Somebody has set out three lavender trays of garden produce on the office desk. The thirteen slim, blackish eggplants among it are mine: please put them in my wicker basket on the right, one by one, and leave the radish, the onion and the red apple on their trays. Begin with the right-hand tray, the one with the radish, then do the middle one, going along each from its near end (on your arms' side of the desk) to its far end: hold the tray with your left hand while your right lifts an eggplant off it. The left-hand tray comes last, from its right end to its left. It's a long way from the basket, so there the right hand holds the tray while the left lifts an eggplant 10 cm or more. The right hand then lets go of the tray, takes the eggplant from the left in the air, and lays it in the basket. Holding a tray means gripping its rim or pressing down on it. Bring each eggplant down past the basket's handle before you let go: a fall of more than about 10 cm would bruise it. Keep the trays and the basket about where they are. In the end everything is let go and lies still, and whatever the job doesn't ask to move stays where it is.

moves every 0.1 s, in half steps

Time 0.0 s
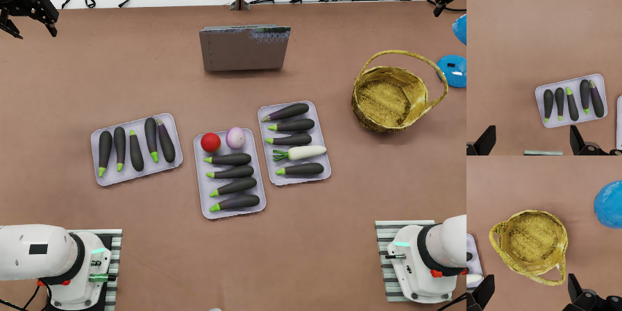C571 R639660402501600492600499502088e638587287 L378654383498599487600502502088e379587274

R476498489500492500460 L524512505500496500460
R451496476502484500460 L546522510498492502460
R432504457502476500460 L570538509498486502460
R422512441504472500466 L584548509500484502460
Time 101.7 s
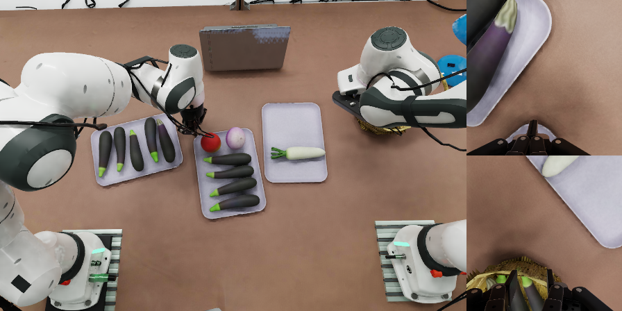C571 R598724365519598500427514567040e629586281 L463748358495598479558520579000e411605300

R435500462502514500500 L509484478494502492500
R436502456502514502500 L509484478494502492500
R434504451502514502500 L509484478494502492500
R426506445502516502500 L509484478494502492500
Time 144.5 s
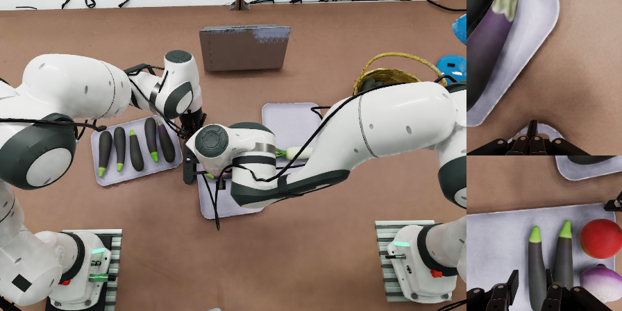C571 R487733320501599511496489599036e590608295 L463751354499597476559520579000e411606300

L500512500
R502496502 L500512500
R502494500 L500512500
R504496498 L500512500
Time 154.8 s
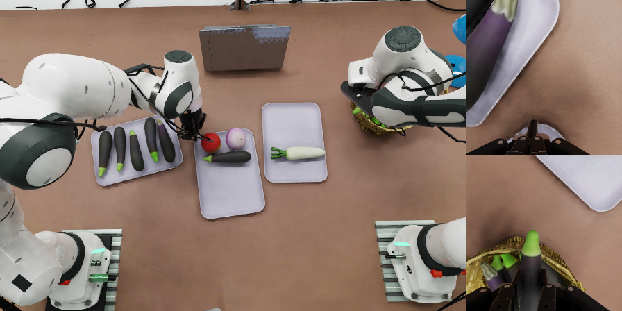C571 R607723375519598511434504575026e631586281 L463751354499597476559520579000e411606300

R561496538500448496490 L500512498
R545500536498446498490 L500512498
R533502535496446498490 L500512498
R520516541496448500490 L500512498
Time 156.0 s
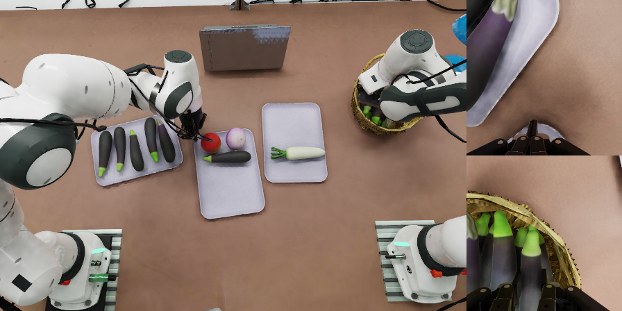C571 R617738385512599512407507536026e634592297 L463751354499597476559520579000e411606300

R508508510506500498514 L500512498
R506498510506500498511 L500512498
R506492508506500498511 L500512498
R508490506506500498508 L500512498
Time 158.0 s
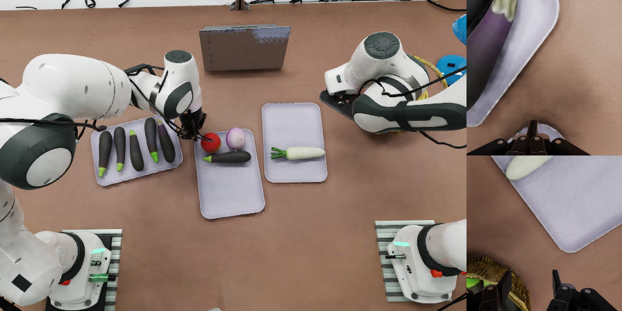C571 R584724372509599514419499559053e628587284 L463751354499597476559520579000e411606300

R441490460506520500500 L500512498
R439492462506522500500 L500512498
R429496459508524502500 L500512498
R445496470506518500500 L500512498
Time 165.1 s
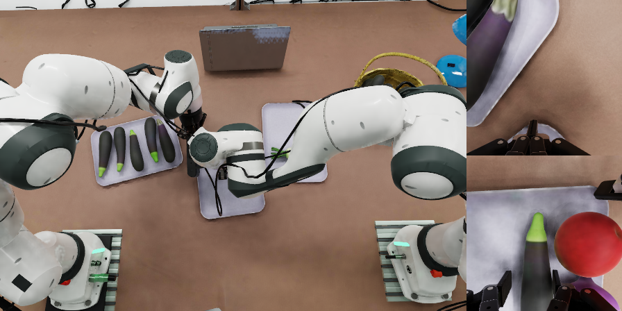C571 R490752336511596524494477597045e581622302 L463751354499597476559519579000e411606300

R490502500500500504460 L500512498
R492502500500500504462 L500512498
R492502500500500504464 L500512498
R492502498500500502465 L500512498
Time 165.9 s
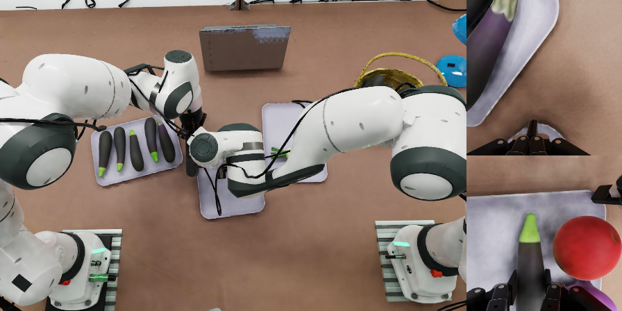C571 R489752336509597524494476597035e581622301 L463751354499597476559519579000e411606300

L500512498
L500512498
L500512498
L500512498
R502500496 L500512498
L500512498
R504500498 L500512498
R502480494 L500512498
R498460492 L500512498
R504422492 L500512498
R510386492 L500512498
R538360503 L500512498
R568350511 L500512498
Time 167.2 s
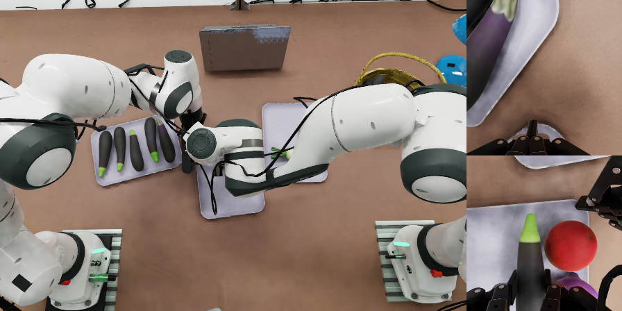C571 R487741337507597525496475597035e584617299 L463751354499597476559519579000e411606300

R606362512498498494490 L500512498
R634378509496496494490 L500512498
R616416500496496492490 L500512498
R588446491496496494490 L500512498
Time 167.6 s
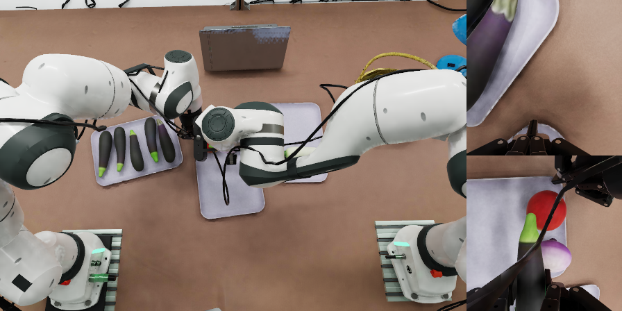C571 R498727340508596525496475597034e594606296 L463751354499597476559519579000e411606300

R555468484496496496490 L500512498
R533482481496496496490 L500512498
R523484485496496498490 L500512498
R518482489 L500512498
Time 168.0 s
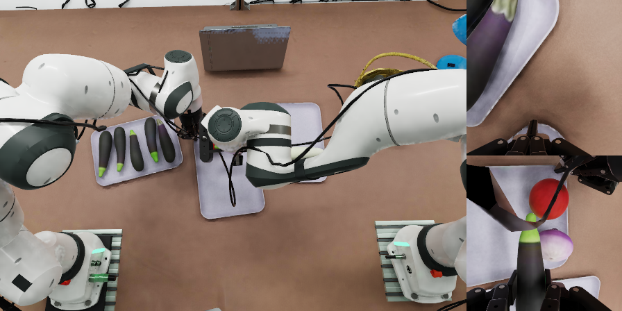C571 R501726339509596525496475597034e596603295 L463751354499597476559519579000e411606300

R518480493 L500512498
R516482497 L500512498
R512488498 L500512498
R506494498 L500512498
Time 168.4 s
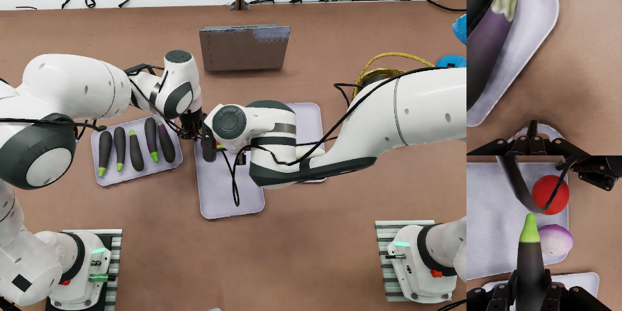C571 R504723338509597524494476597034e599601294 L463751354499597476559519579000e411606300

L500512498
R498504500 L500512498
R496504500 L500512498
R496504502 L500512498
R496504502 L500512498
R496504502 L500512498
R496504502 L500512498
R496504502 L500512498
R496504502 L500512498
R496504502 L500512498
R519496519498494498490 L498512498
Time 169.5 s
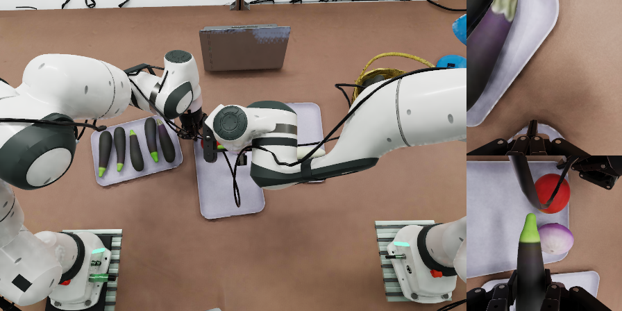C571 R504723338509597524494476597034e599601294 L463751354499597476559519579000e411606300

R545490536498488496490 L498512496
R555486540498486496490 L498512496
R574484541498484496490 L498498496
R587482533498482496490 L496484494
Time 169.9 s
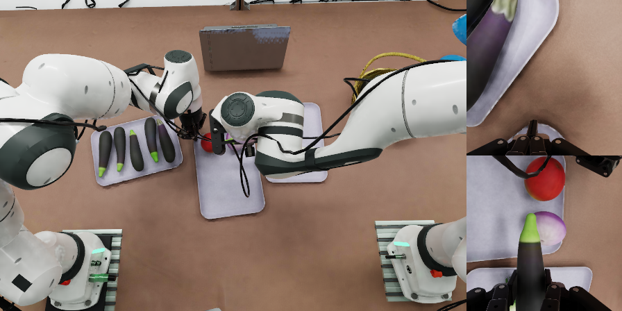C571 R511724345511597523487479597034e602600295 L463751354499597476559519579000e411606300

R597480530500478498490 L496470494
R581480519500482500490 L496468494
R585480517502482500490 L492450494498504500540
R587482517500482500490 L486432495498508500540
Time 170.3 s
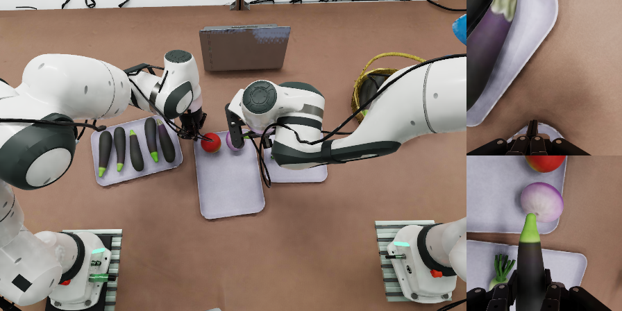C571 R522723350511597522477481596034e608596294 L463751355500597477559519578008e410605300

R595482522500480498490 L482416497496512500540
R581484517502482500490 L480418495496510500530
R583482521502482500490 L472428497496514500517
R585484521502480500490 L464442499496518500500
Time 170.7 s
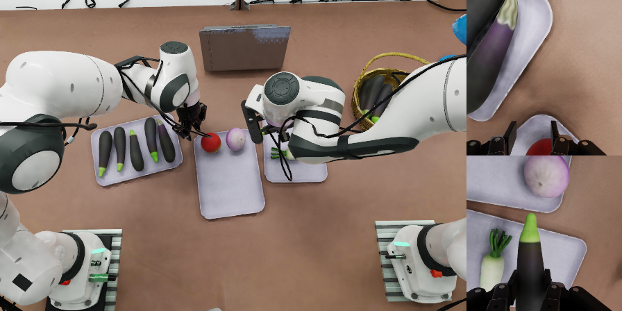C571 R533722354511597521468483593034e613593291 L463744356501597476564518575045e408603298

R595482526500480498490 L456452498496520500500
R581482521502484498490 L460460494496518500500
R583482523502484500490 L456460494496518500500
R585482523502482500490 L454460490496520500500
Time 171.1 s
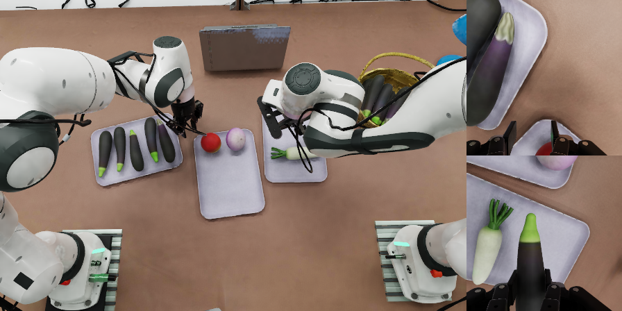C571 R545722359511597520460486590034e618591288 L459743357501597475570517569045e406602298

R593484526502478498490 L452456490496522500500
R579484521504482500490 L458458488496518500500
R581482521504482500490 L456456488496520500500
R583482521502482500490 L454456490496522500500
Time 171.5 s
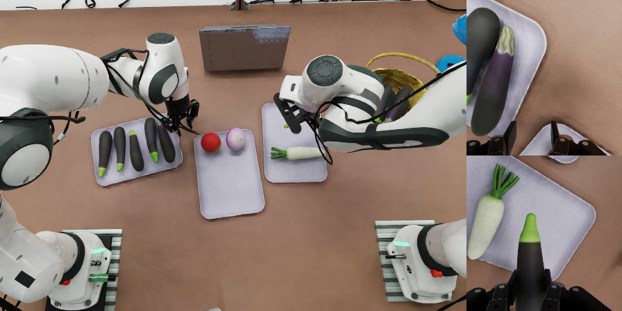C571 R556722363511597520451488586034e621589286 L455741358502596473577516562045e404601298

R593480526502480498490 L450456490496524500500
R579482521502484498490 L454458490498520502500
R581482521502482498490 L454458490498520502500
R581482521502482500490 L452458490498522502500
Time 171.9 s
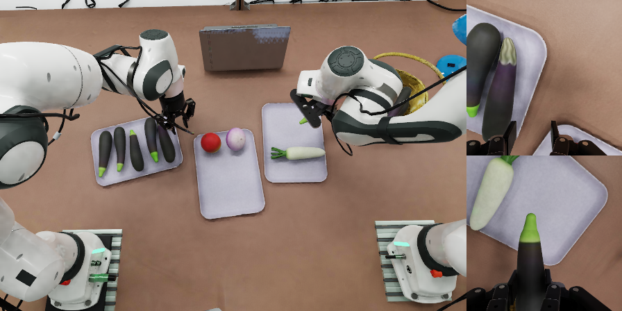C571 R568721368512597520443490582034e624588284 L452740359503596472583514554045e402600298

R589482523502480500490 L448458490496524502500
R577482519504484500490 L450460490498520504500
R581484517504482498490 L448460492498520504500
R583484515504480498490 L448458492498522504500
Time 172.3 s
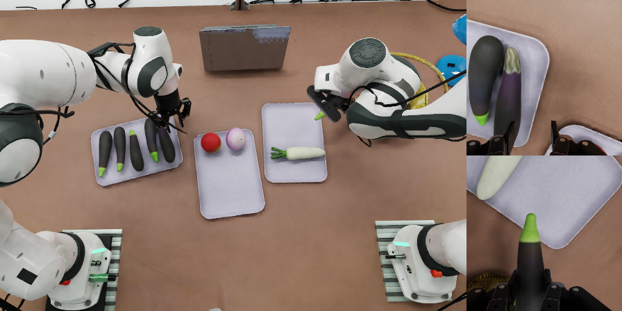C571 R580721372512597519436492577034e627587282 L448739360502596471588512546045e401600298

R591484515502478498490 L446456492498524502500
R578484511502482500490 L450458490498520504500
R580484509504482500490 L452458490498520504500
R584486507504482498490 L452460490498520504500
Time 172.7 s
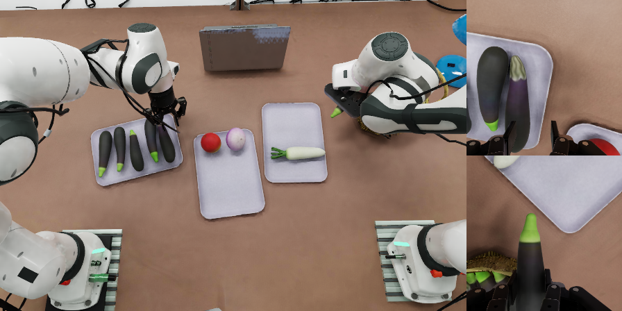C571 R592721376512597519429495570034e630586281 L444738360502595470592510538045e399599298

R592486507502480498490 L452460492498520504500
R578486503504482498490 L456462492498516506500
R580488503504482498490 L462464491500512506500
R582488499504482498490 L468464489500508508500
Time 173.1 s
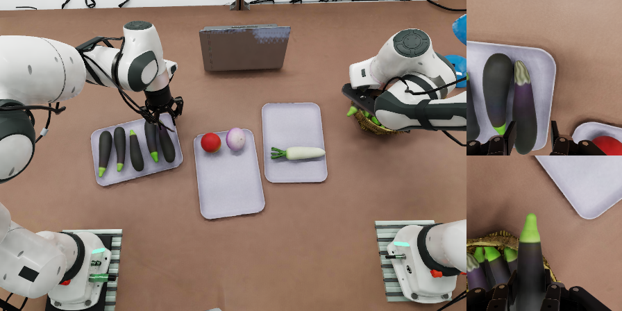C571 R604721378512597519423497564034e632586280 L441737361502595469594509533045e398599298

R592490498502478498490 L472466489500506508500
R578488497504482498490 L474466489500504508500
R578490499504482498490 L474466489500504508500
R580492499504482498490 L478468491500502508500
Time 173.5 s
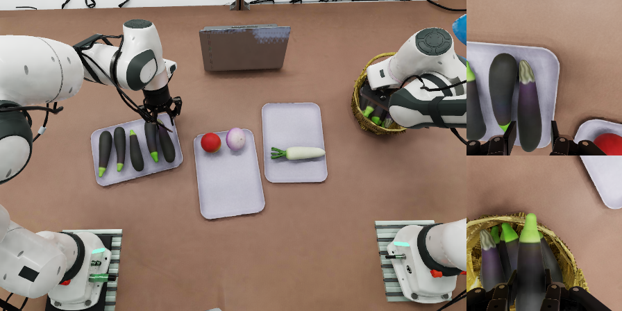C571 R617722379512597519417500556034e634585279 L440735360500595468595510530045e397598297

R588496501502480498490 L484478491
R574494499504482498490 L490490494
R560518502504486498490 L496500498
R546542504506486500490 L500506500
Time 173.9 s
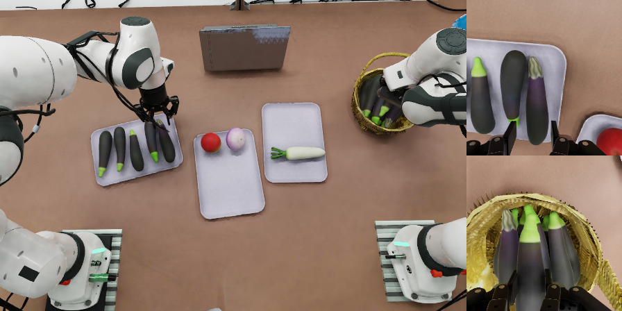C571 R628724380512597519414501550034e636586280 L438732359498595469594512531045e396596294

R532544505506488498490 L502508502
R522556503504490498490 L504506504
R514562501504494498490 L504506504
R508548498 L504506506
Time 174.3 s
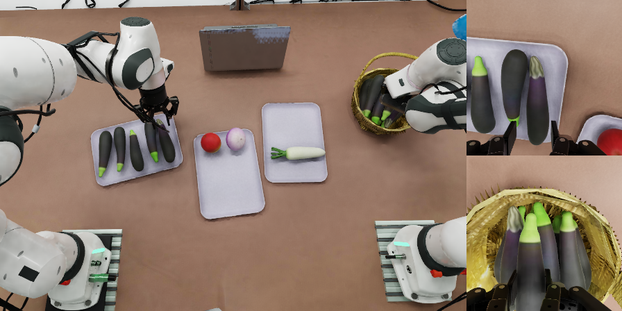C571 R631730380512597520412501547034e637587285 L438732359498595469594513531045e396596294

R506534496 L504506506
R504516498504498502514 L504506506
R504504500506498502513 L504506506
R506494498506498500513 L504504506
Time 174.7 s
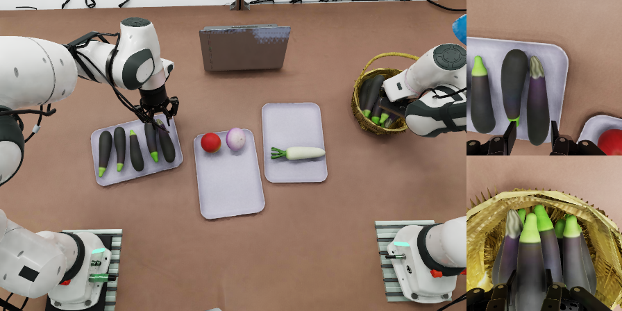C571 R632734379512597520412501547042e637588288 L438732359498595468594513531045e396597295

R508492494506498500511 L504502506
R505466486 L504502506
R503440480504498500500 L504500504
R477424473502496502500
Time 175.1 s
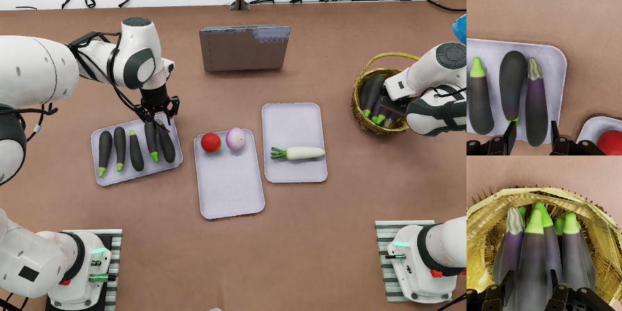C571 R632732380511597521412500547047e637587286 L438733359498595468594513531045e397597295

R453414466
R437420462500494502500
R420440459500492504500
R414460459500492504500
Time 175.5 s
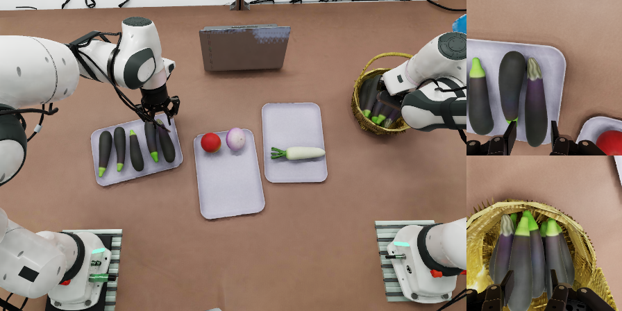C571 R623722378509597520411499545047e636585277 L438733360498595468594513531045e397597295

R408476458500492506500
R429486465500494504500
R429490465502496504460
R425492465502498504460
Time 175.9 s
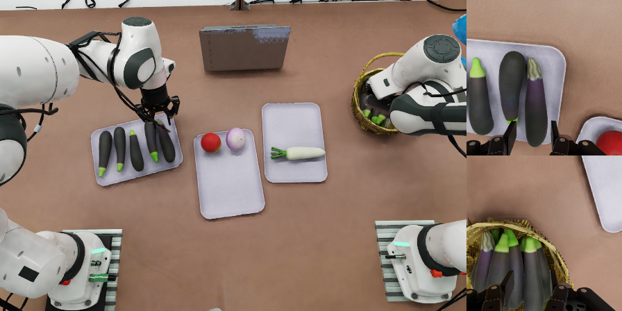C571 R611721375506598520409498541040e635585275 L438733360498595468594513531045e397597295

R413492463502498506460
R429492467502498506468
R427496467502498506483
R425498467502498506493
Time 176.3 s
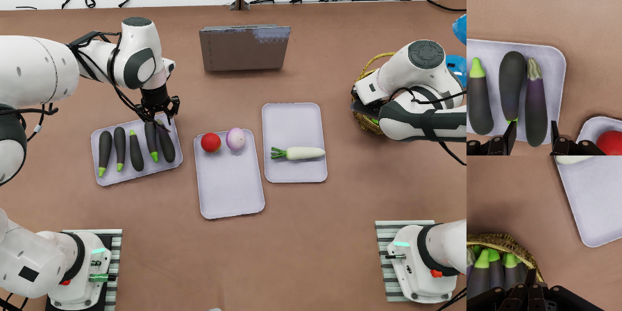C571 R600721371504598520408496538000e633585274 L438733360498595468594513531045e397597295

R413502467502498506500
R427504471502500506500
R423508473500498506500
R419512475500498508500
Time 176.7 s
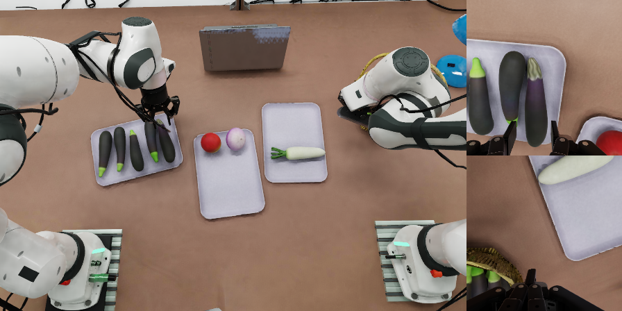C571 R590722367501598520407494536000e631585274 L438733360498595468594513531045e397597295

R407514474500498508500
R419512483502498508500
R414514487502498508500
R408514487500498508500
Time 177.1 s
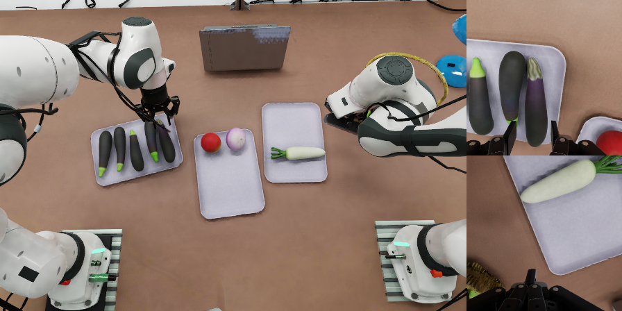C571 R579723363499598520406492533000e629585275 L438733360498595468594513531045e397597295

R399516484500498510500
R414514489500498508500
R412516489500498508500
R408516487502498508500
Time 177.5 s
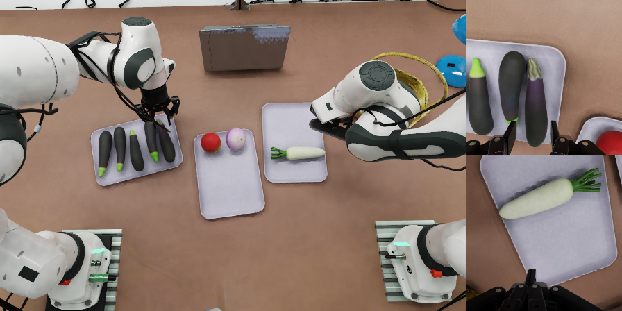C571 R567725360496598519406490531000e627586279 L438733360498595469594513531045e397597295

R399516484502496510500
R416514487502496508500
R414514489502496506500
R412516489502496506500
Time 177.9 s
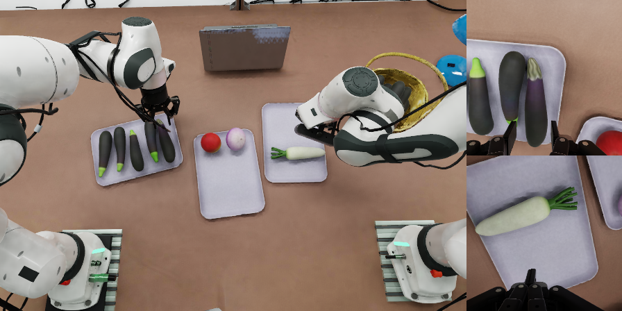C571 R556727356492598517405487529000e623587282 L438733360498595469594513531045e397597295

R400516486504494506500
R416514489504496506500
R414516489502496506500
R410516489502494506500
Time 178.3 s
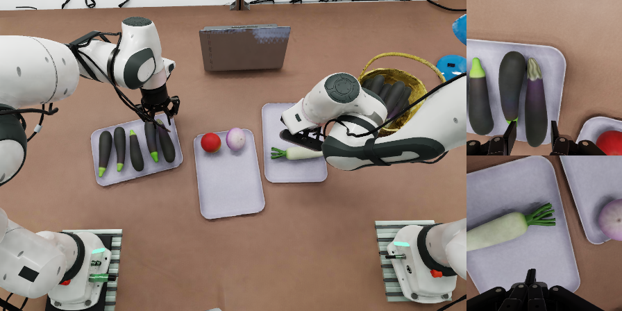C571 R544728353489598517405485527000e620589286 L438733360498595469594513531045e397597295

R400516486504494508500
R416516489504496506500
R412518487504496506500
R408518487502494508500
